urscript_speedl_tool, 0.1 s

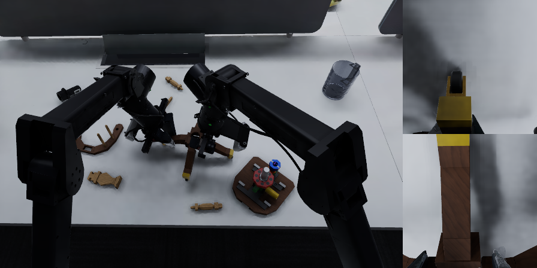R -16 639 393, -22 97 6, -25 1 -97, 52. L -99 673 415, 46 88 -11, 24 0 97, 18. Camera 707, -2 84 54, 100 3 0

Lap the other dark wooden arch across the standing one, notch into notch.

speedl(in_tool([0.004, -0.005, 0.024, 0.00, 0.00, 0.00]), a=5) # right
rq_move(225) # right
speedl(in_tool([-0.002, 0.001, 0.008, 0.00, 0.00, 0.00]), a=5) # left
rq_move(255) # left
